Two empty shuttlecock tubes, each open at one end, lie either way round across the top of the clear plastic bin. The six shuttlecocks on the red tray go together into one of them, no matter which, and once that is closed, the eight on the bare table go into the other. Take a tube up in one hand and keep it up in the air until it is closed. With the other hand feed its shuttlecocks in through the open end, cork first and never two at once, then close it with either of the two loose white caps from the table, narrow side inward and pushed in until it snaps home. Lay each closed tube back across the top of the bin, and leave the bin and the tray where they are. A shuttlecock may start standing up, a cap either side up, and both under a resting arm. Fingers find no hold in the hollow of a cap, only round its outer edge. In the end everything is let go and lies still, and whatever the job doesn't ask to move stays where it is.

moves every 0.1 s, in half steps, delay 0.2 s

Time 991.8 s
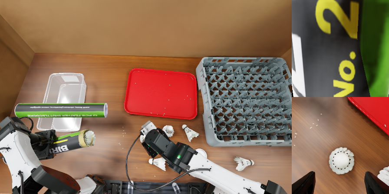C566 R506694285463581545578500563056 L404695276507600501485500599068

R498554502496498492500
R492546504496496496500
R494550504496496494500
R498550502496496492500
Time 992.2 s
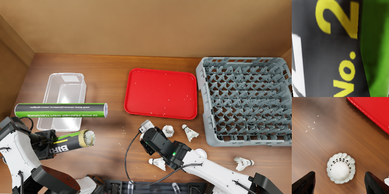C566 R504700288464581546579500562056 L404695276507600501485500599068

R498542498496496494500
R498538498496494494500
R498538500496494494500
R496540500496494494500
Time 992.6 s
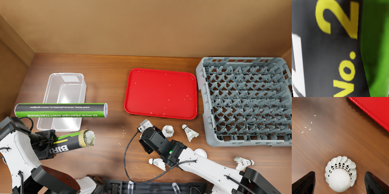C566 R503704289464581546579500561056 L404695276507600501485500599068

R496538496496494494500
R500534492496494494500
R500528492496494496500
R500524492496494496500
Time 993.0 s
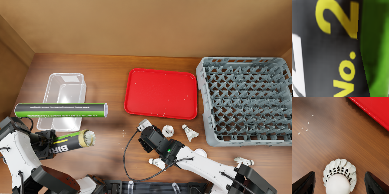C566 R503706291465581546579500561056 L404695276507600501485500599068

R500524492496494494500
R502524492496494494500
R500524492496494496500
R500518492496494496500
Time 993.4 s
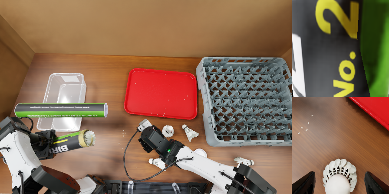C566 R503707290465582546579499561056 L404695276507600501485500599068

R500512494
R500504498
hold
hold
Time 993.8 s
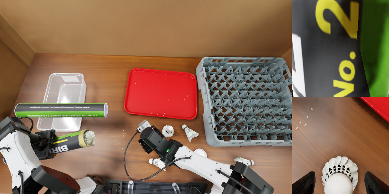C566 R503709290465583544578499563056 L404695276507600501485500599068

hold
hold
R500500500500502500467
R500500500500502500467
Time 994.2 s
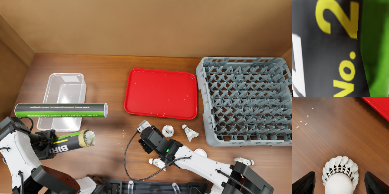C566 R503709290465583544577499563056 L404695276507600501485500599068

R500500500498502498485
hold
R500492500487500491500
R500484498477500481500
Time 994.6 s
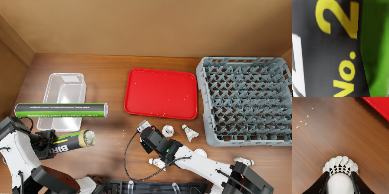C566 R503709290465583544577499563025 L404695276507600501485500599068

R494480502471502477500
R486474509471502479500
R481478513471502481500
R479484513471502483500
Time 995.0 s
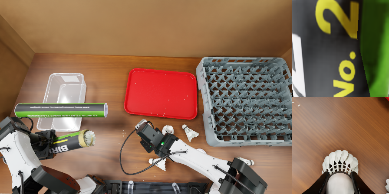C566 R506709287483595527577496564025 L404695276507600501485500599068

R477488513469502486500
R477490511469502486500
R479494511469500484500
R478496509469500484500
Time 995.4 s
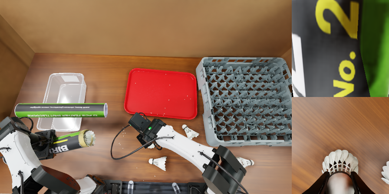C566 R507708287498600509577496563025 L404695276507600501485500599068

R473510517477498489500
R467524524486498497500
R467538528498498506500
R471546522504498508500
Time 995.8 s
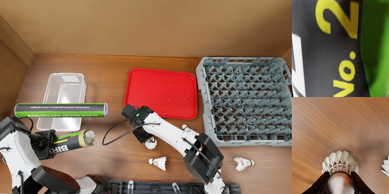C566 R504709290510599492578497563025 L404695276507600501485500599068

R481548513504498508500
R494540500
R500538496498498500500
R500540494
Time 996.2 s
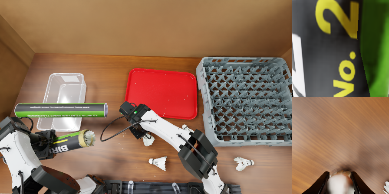C566 R500712294504600497578498563025 L404695276507600501485500599068

R502542494498498498500
R502542492
R503542490498498498500
R503542490
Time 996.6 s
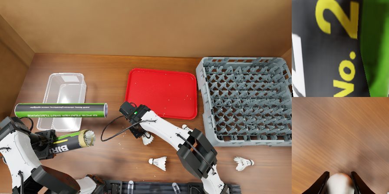C566 R498715296501600500578499563025 L404695276507600501485500599068

R505540490496498496500
R507534488496498496500
R505524490
R503516490
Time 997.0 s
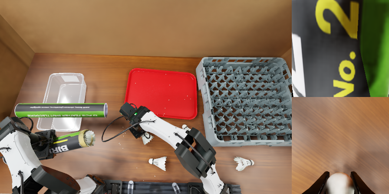C566 R498719297501600501578499562025 L404695276507600501485500599068

R502512492
R502512494
R502512494
R502510494
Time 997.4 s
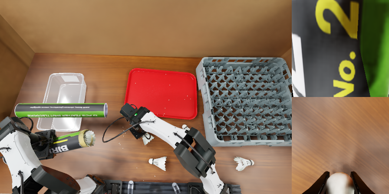C566 R498720296501600500578499563025 L404695276507600501485500599068

R500506494
R498504496
hold
hold
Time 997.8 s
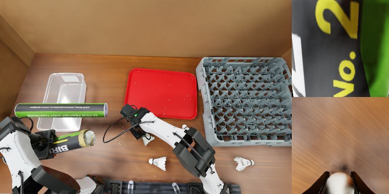C566 R499721296502600500578498563025 L404695276507600501485500599068

R500500500500500500540
R500498500500500500540
R498498500500500500528
R498496502500500502510
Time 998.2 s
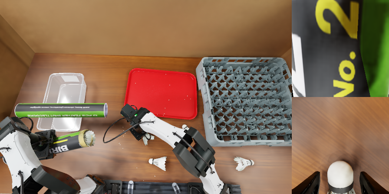C566 R499721295502600499578499563055 L404695276507600501485500599068

R500456500506500506505
R502418496513500511500
R511408485525500521500
R515402481536500528500
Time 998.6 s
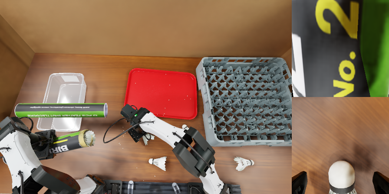C566 R500721295502600499578499563074 L404695276507600501485500599068

R519416473540500530500
R522432469539502528500
R526442469539504526500
R527440473539506528500
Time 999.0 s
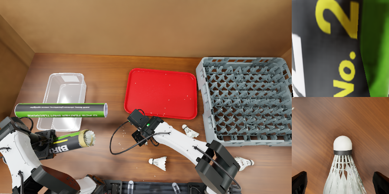C566 R503710290485597517576501565074 L404695276507600501485500599068

R517450485527506519500
R510464495516506509500
R502476506510506505500
R500478504508504504500
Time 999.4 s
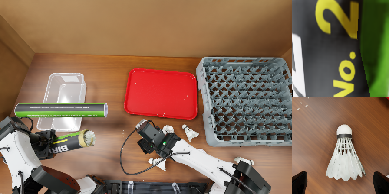C566 R506706286475592529576500565074 L404695276507600501485500599068

R498476504508504506500
R496474504508504506500
R496476504506504506500
R498486502
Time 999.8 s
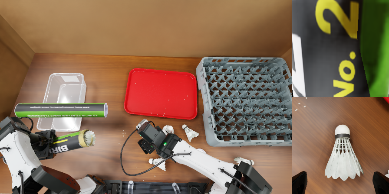C566 R506705286475592531577499564074 L404695276507600501485500599068

R500492502
hold
hold
hold
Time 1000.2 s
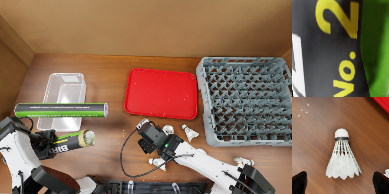C566 R506703287474591534578499563074 L404695276507600501485500599068

hold
R500528500500498500500
R502552500500496500500
R508568498498494496500
R512560493494494492500
R512560493493494490500
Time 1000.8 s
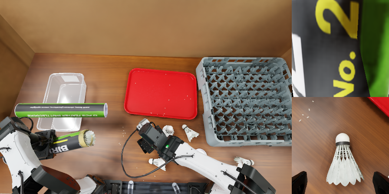C566 R505705288471589536578500563074 L404695276507600501485500599068

R510554497494494492500
R510556497494494492500
R512554495494494492500
R512548495494494494500
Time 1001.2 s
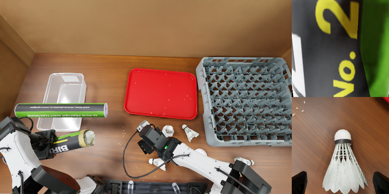C566 R505711287471589536577499564074 L404695276507600501485500599068

R512544495494496494500
R512544495492496492500
R512544497492496492500
R512544497494496494500
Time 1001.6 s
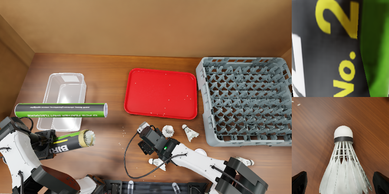C566 R505715287471589536576499565074 L404695276507600501485500599068

R512536497494496494500
R514532497494498494500
R512526499494498494500
R512526499494498494500
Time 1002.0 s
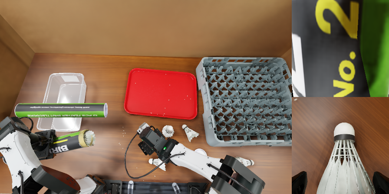C566 R505717287471589536576499565074 L404695276507600501485500599068

R512526499494498494500
R512526499492498494500
R510520497494498494500
R504510498
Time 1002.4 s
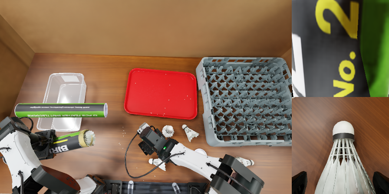C566 R506719287472589535576499565074 L404695276507600501485500599068

R502504498
hold
hold
R500500500500500500463
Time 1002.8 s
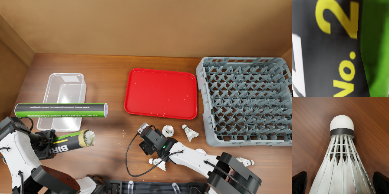C566 R507720287472590533575499566074 L404695276507600501485500599068

R498498502500500500463
R498498502500500500483
hold
R498496502
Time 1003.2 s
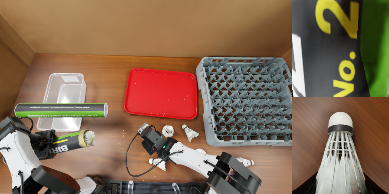C566 R507721287473591532575499566041 L404695276507600501485500599068

R498496502
R487458511504500506507
R475418519509500512500
R469398516510490505500
R463386512510482503500
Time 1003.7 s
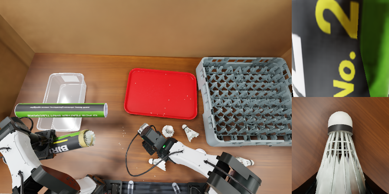C566 R508720286475592530575498566041 L404695276507600501485500599068

R451396513514472501500
R441406515516466503500
R448430511514472505500
R462454504510482505500
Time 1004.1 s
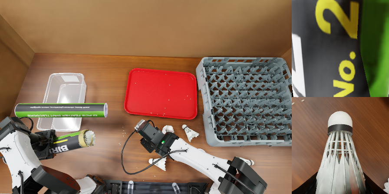C566 R504707288476592530568495573041 L404695276507600501485500599068

R478476497506490504500
R480480495504492504500
R480480497504494506500
R478480497504494506500
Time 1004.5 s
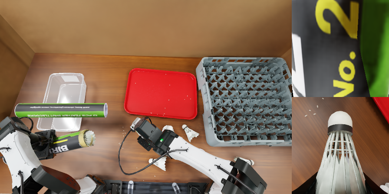C566 R502703289474591531564493576041 L404695276507600501485500599068

R482482497504496506500
R488486499504498504500
R494490500
R496490504
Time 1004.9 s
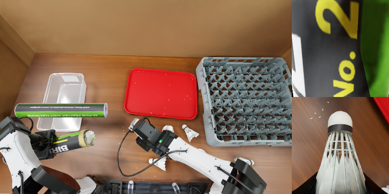C566 R500702288472591531562493578041 L404695276507600501485500599068

R498490504
R498492504
R500494502
R500494502
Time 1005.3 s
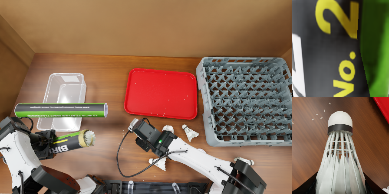C566 R500702288472591531562493578041 L404695276507600501485500599068

R500496500
hold
hold
hold
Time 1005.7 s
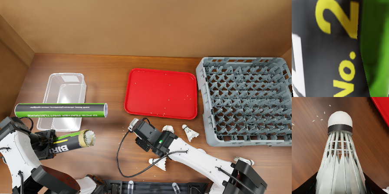C566 R500701289471590531562493578041 L404695276507600501485500599068

R486482503506486496500
R470466506510472491500
R458454508515462487500
R458460508517456483500
R464476504515454477500
R466484502515454475500
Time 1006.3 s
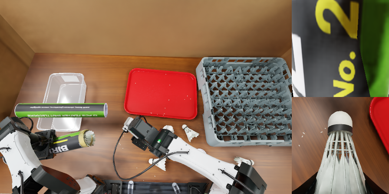C566 R493690290466588534549486586041 L404695276507600501485500599068

R466484502515454475500
R466482500517452475500
R466482500517452475500
R468484498517452475500
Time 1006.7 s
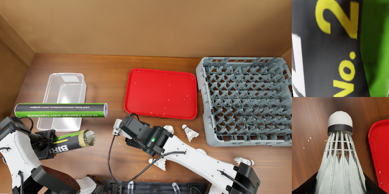C566 R487683290465587534530476592041 L404695276507600501485500599068

R468484498517452475500
R470484496519452473500
R470486494519452473500
R470488494519454473500
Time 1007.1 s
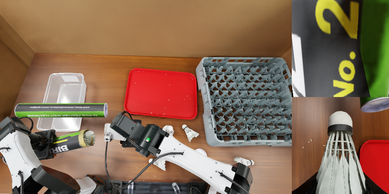C566 R482674289463586534506465594041 L404695276507600501485500599068

R451502490515460477500
R433518489513466479500
R445534491507476482500
R446550493503486482500
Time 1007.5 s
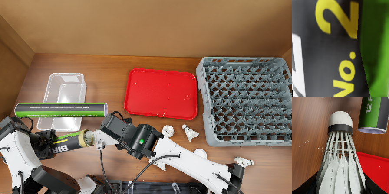C566 R475666287461585535483455588041 L404695276507600501485500599068

R440556495499494484500
R430558494499498488500
R452558494497500488500
R462554496497504488500
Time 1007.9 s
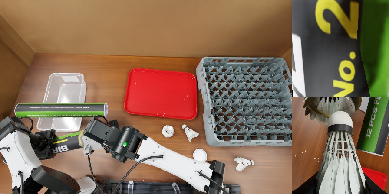C566 R464668286461585535473453584041 L404695276507600501485500599068

R466546500497506490500
R464546500496506492500
R470554498495504490500
R476552499495504490500
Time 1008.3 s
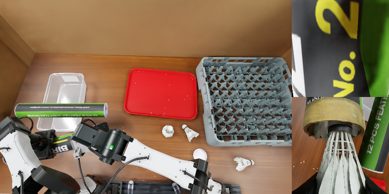C566 R455670284461585535472453583041 L404695276507600501485500599068

R480550499495504490500
R484548499495504490500
R484548499495504490500
R484548499495504490500
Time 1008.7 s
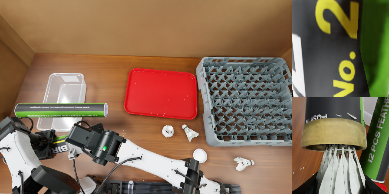C566 R452672284462585535472453584041 L404695276507600501485500599068

R484548499495504490500
R488548499496504492500
R494546500496504492500
R498544502495504490500
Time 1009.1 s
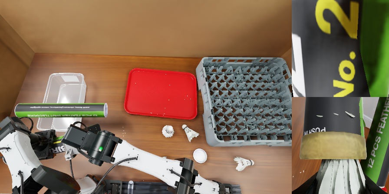C566 R449673283462585535472453584041 L404695276507600501485500599068

R498544502495504490500
R498544502495502490500
R500544502497504490500
R500540502498502492500
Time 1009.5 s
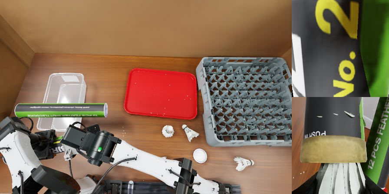C566 R449673283462586535472453584041 L404695276507600501485500599068

R502528500498502494500
R504518498
R504516500
R504514500
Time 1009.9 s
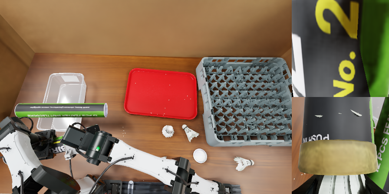C566 R448676283464587535472455585041 L404695276507600501485500599068

R502510500
R502506500
R500504500
hold
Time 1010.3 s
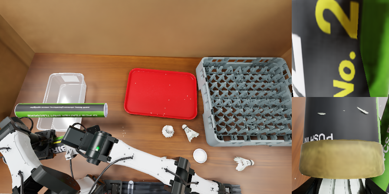C566 R449678283466587534472455585041 L404695276507600501485500599068

hold
R500498500500500500540
R500496500500500500540
R500496500500500502523
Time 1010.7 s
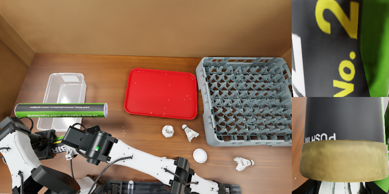C566 R449678283466588534472456585050 L404695276507600501485500599068

R500494500
R516472491498496506500
R531448484497494510500
R551422483497492518500
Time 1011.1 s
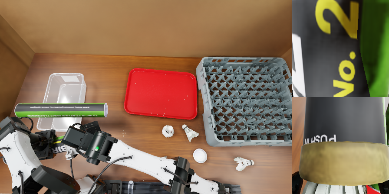C566 R449680283467588534471456585083 L404695276507600501485500599068

R558386489497490528500
R546396492497490524500
R528428503499494518500
R514468503499494510500
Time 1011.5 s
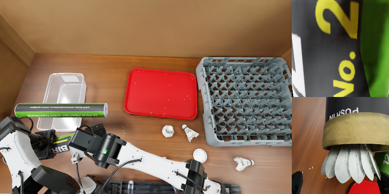C566 R455674280462587531471456585083 L404695276507600501485500599068

R512486501
R510478503
R508472506500498506500
R508472506500498506500
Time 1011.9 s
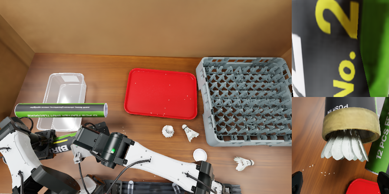C566 R457671280458586530471456585083 L404695276507600501485500599068

R506474504
R504482500
R502492500
hold
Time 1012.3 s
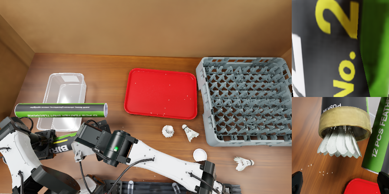C566 R458668281456585529471456585083 L404695276507600501485500599068

hold
hold
R500514508500500502460
R499528516500500502460
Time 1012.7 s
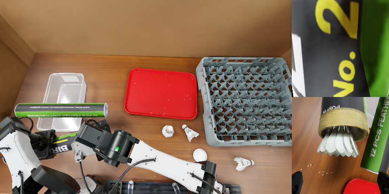C566 R458667280455585529471456585083 L404695276507600501485500599068

R499538520498498502460
R497542518498498502465
R476536507498498502477
R458532496498498500495
